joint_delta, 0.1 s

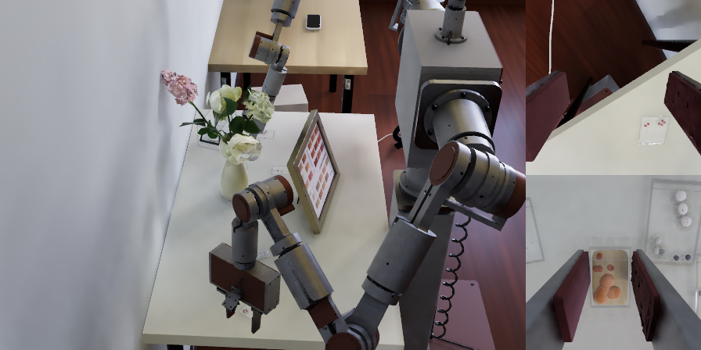R joints 12 69 -50 -98 71 41 94, 469 -369 53, 31 -1 -95, -11 -99 -3, 26. L joints -117 -66 122 -121 -39 126 -104, 436 432 121, 3 4 -100, 82 -57 0, 61. Camera 339 1498 1289, 4 -80 -59, -100 -5 0

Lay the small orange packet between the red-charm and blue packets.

R558420535439603518475495 L500500500500500500500499
